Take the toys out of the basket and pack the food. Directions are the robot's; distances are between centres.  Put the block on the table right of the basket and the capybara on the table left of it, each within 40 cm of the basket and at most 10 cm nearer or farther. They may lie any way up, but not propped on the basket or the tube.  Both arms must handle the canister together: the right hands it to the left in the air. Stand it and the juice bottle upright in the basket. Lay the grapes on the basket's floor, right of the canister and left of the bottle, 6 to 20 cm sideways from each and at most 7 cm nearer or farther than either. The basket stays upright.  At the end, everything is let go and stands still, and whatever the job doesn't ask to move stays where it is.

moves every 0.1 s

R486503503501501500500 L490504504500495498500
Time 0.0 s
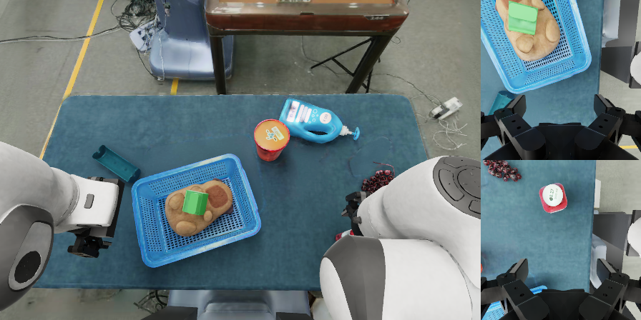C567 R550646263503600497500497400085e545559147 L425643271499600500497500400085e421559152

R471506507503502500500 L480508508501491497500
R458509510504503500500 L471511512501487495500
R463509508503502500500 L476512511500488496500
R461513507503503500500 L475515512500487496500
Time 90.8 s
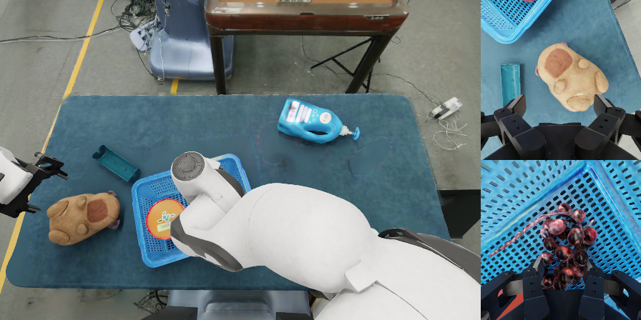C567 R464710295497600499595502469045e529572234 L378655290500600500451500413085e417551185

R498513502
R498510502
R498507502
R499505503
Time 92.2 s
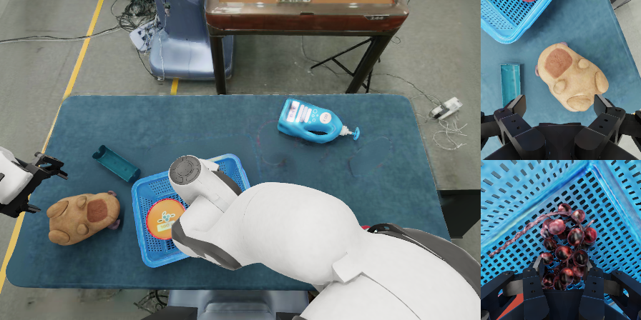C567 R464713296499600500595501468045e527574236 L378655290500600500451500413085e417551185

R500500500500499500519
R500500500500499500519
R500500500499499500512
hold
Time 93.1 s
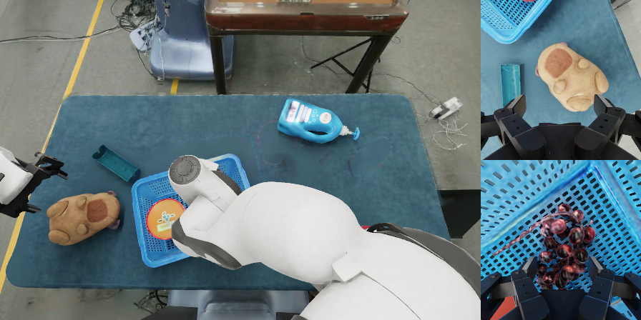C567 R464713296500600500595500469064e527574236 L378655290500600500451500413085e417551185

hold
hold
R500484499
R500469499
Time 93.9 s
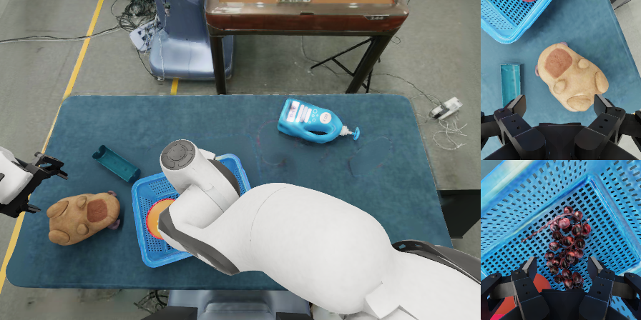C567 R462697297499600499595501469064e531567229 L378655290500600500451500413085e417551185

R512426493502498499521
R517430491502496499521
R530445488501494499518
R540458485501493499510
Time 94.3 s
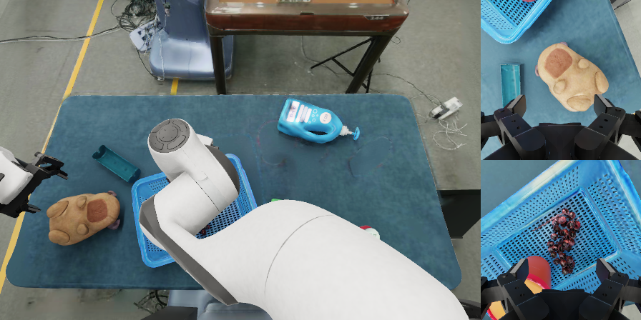C567 R465677297499600499597501474085e533560217 L378655290500600500451500413085e417551185

R539475484501495499500
R545486481501495499500
R548493479501495499500
R552495478501495499500
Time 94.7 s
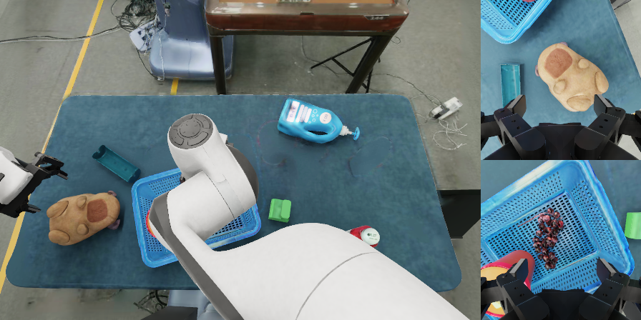C567 R475673294499600498598501481085e536556208 L378655290500600500451500413085e417551185

R556495478502495499500
R558494479503495499500
R558494480503495500500
R557494480504495500500
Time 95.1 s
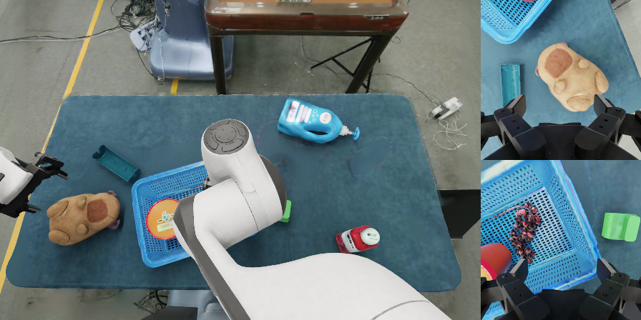C567 R490672290499600496599500488085e537553199 L378655290500600500451500413085e417551185

R557494480504495500500
R556494481504495500500
R555494481504495500500
R555494481504495500500
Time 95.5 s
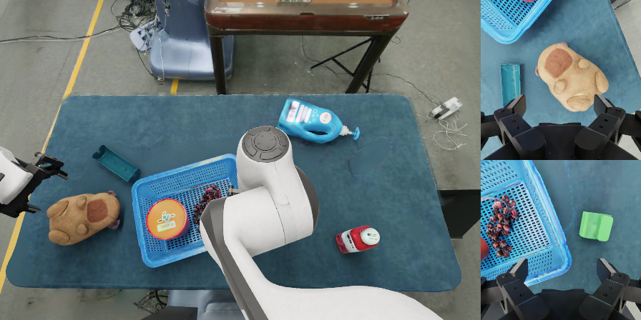C567 R505672287500600496600500495085e539552190 L378655290500600500451500413085e417551185

R554495481504495500500
R554495480504495501500
R554495480504495501500
R553495480504495501500
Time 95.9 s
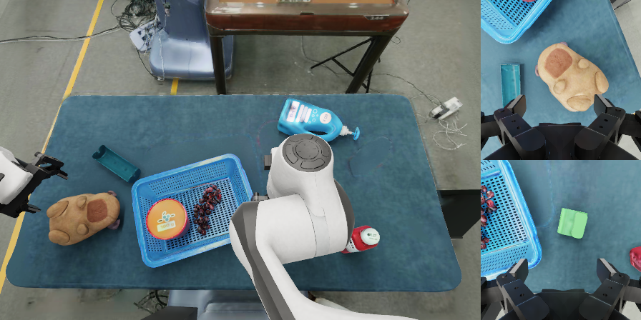C567 R519671283500600497600500502085e540551182 L378655290500600500451500413085e417551185

R553495479504495501500
R552495479503495501500
R551495479503495501500
R551495479503495500500
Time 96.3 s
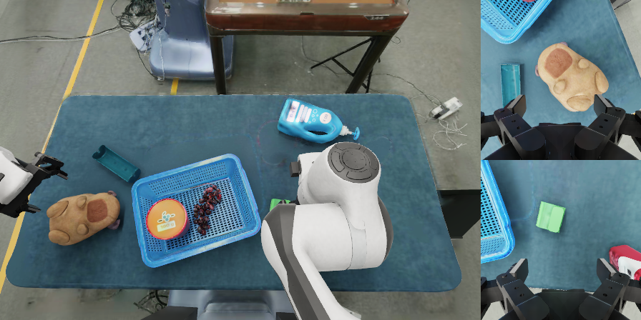C567 R534670280499600498600501508085e542551176 L378655290500600500451500413085e417551185

R552495478503494500500
R552496478502494499500
R552496477502494499500
R552496478502494499500
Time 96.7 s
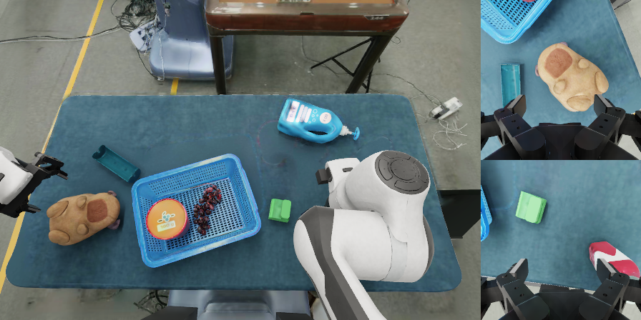C567 R548669276499600498599501515085e543552171 L378655290500600500451500413085e417551185

R551497478502494499500
R549497478502494499500
R543497479502495499500
R537498481502495499500
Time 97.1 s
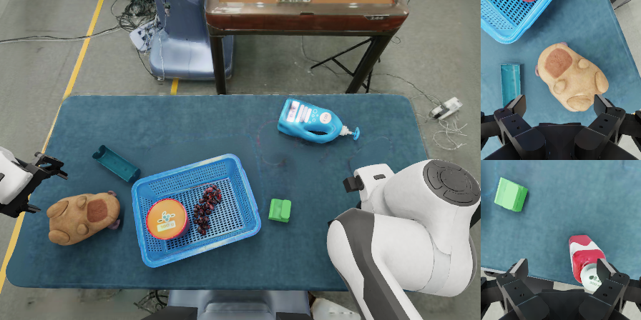C567 R563668272499600499598501521085e544552168 L378655290500600500451500413085e417551185

R529498483502496499500
R519499485501497499500
R515500486
R513500487501498500500
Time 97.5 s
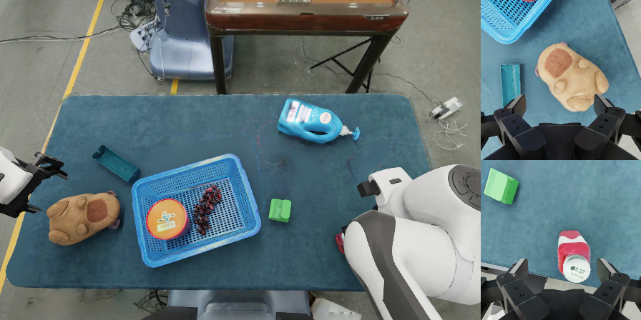C567 R569668270500600499597501524085e544553167 L378655290500600500451500413085e417551185

R513500488
R513500488
R513500489502499499500
R512499489
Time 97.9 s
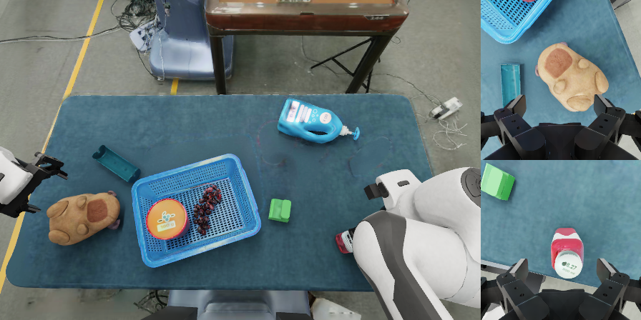C567 R573668269499600498597501526085e545553167 L378655290500600500451500413085e417551185

R511499489502499499500
R509499490
R506500490
R503500491
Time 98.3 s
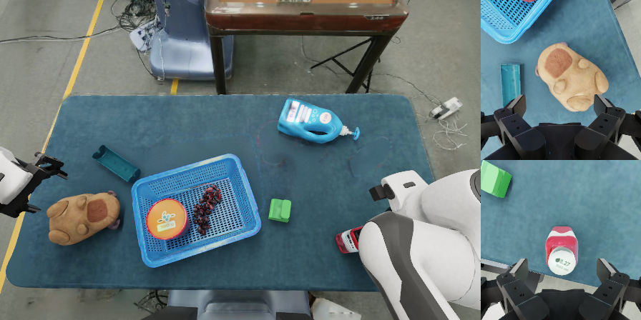C567 R575667269500600499596501526085e545553166 L378655290500600500451500413085e417551185

R502501491
R501501491
R501501491
R501500492
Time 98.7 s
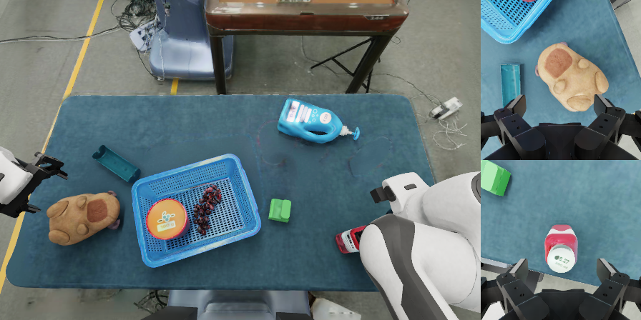C567 R575667267500600499596500526085e545553165 L378655290500600500451500413085e417551185

R500500495
R499500498
hold
R499501503
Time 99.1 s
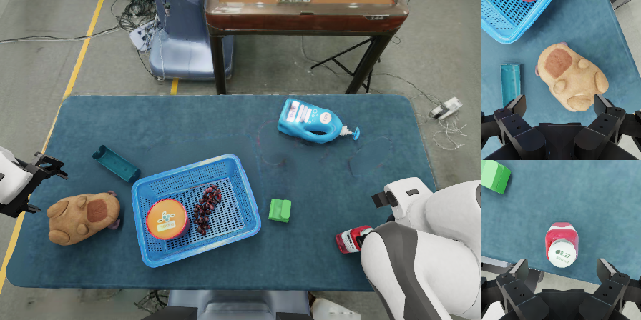C567 R575667266500600500596500526085e544554162 L378655290500600500451500413085e417551185

R499501504
R499501504
R499501503
R500501502
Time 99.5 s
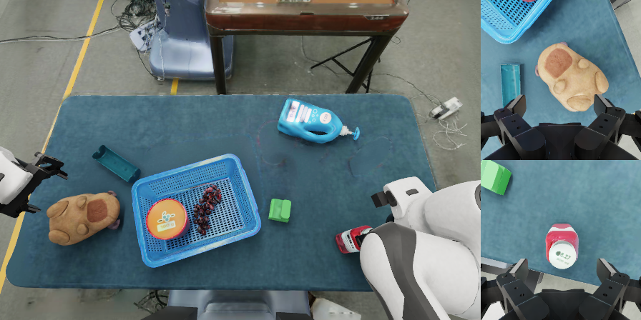C567 R575667266500600501596500527085e544554162 L378655290500600500451500413085e417551185

R500501502
R500501501
R500501501
R500501502
R501501502
hold
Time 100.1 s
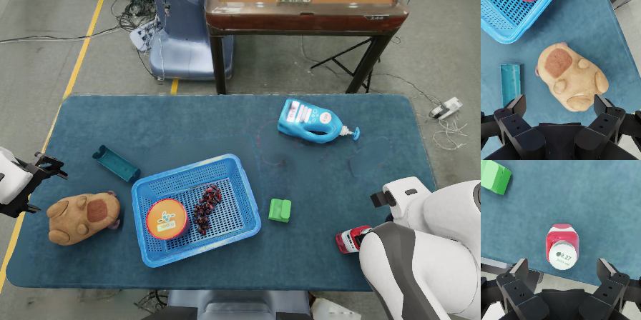C567 R575668266500600500596500527085e544554163 L378655290500600500451500413085e417551185

hold
R500498501
R500498501
hold
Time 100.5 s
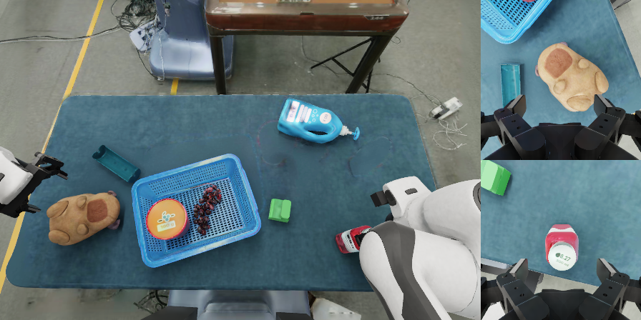C567 R575668267500600501596500526085e545553163 L378655290500600500451500413085e417551185

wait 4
R500512499
R500524499
R501535499499499500500
R500543499
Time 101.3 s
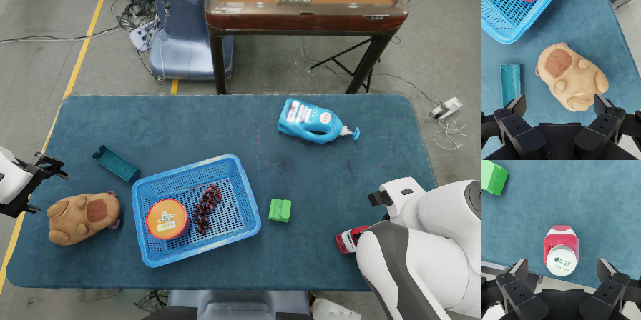C567 R575672267500600500596500526085e546553167 L378655290500600500451500413085e417551185

R500543498
R500539498
R500532498
R500525499
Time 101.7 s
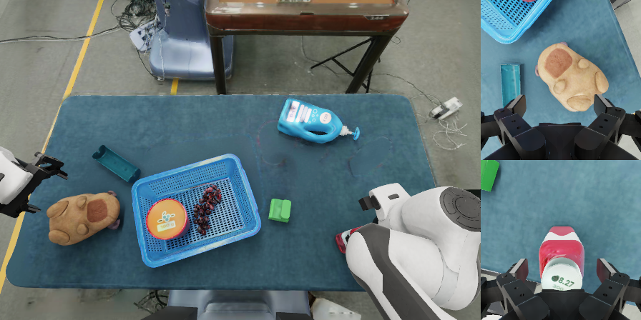C567 R575683267500600499596500527085e548551176 L378655290500600500451500413085e417551185

R500516499
R500510498
R500505498
R500502498
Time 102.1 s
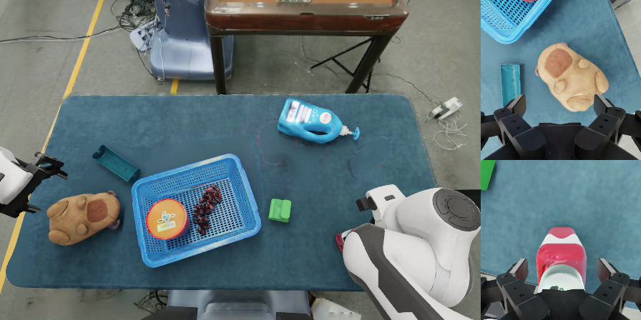C567 R575686267500600498596501527085e549551179 L378655290500600500451500413085e417551185

R500502498502499500460
R500502498502499500460
R500502497502499500460
R500501497501499500460
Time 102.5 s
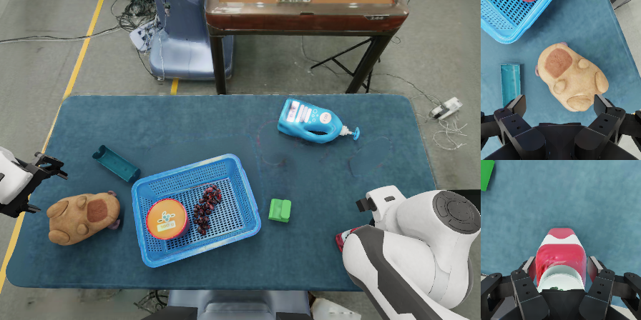C567 R575686267500600499596500526060e549551179 L378655290500600500451500413085e417551185

R500500498501499500460
R500499498500499500460
R500499498500499500460
R500499499500499500460
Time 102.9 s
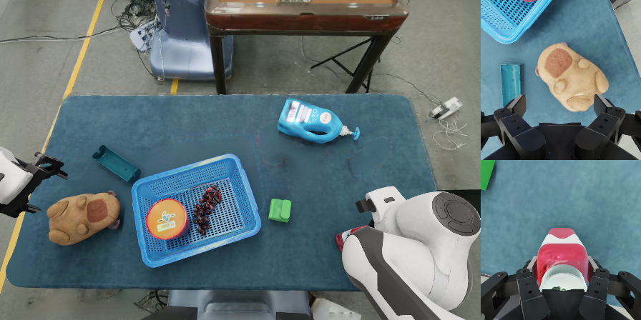C567 R575686267500600500596500527055e549551179 L378655290500600500451500413085e417551185

hold
hold
hold
hold
R500481499
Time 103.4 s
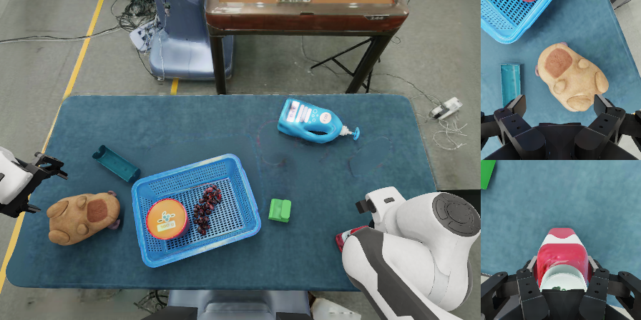C567 R575686267500600500596500528055e548551177 L378655290500600500451500413085e417551185

R500464499
R500447500
R501434503
R502445505
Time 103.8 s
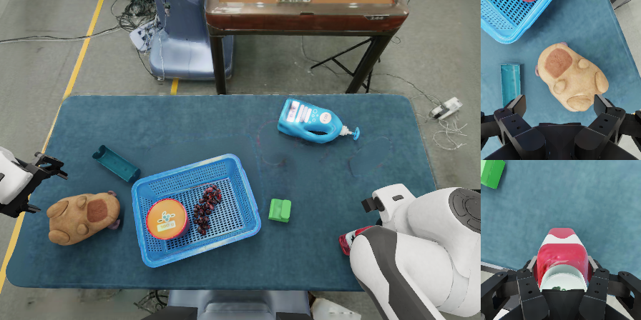C567 R575676266500600499596501528055e547552169 L378655290500600500451500413085e417551185

R501462505
R501480503
R501491503
R501494503
